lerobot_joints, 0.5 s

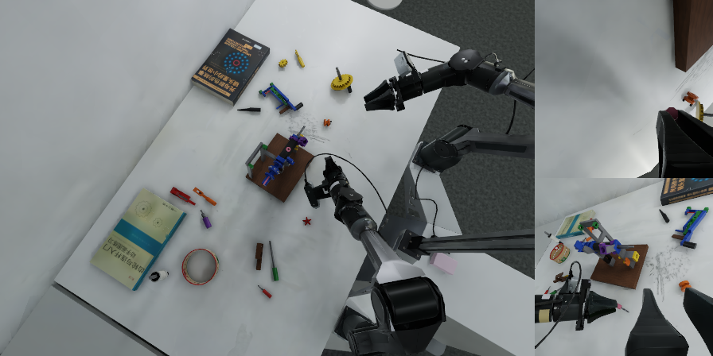R joints -27 62 -31 71 57 -69, 274 -249 200, 68 51 -53, 27 -84 -47, 33. L joints -49 109 -57 -75 8 -32, 271 -75 53, 30 -57 -76, 69 -42 59, 10. Camera 321 237 876, 13 -22 -97, -87 -49 0
{"right_j1.pos": -27.3, "right_j2.pos": 61.9, "right_j3.pos": -30.6, "right_j4.pos": 70.6, "right_j5.pos": 56.7, "right_j6.pos": -69.1, "right_grip.pos": 36, "left_j1.pos": -49.1, "left_j2.pos": 109.0, "left_j3.pos": -57.2, "left_j4.pos": -75.5, "left_j5.pos": 7.6, "left_j6.pos": -32.2, "left_grip.pos": 10}

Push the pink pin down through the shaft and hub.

{"right_j1.pos": -27.3, "right_j2.pos": 61.9, "right_j3.pos": -30.6, "right_j4.pos": 70.6, "right_j5.pos": 56.7, "right_j6.pos": -69.1, "right_grip.pos": 36, "left_j1.pos": -57.0, "left_j2.pos": 103.7, "left_j3.pos": -50.5, "left_j4.pos": -70.9, "left_j5.pos": -19.5, "left_j6.pos": -2.8, "left_grip.pos": 0}
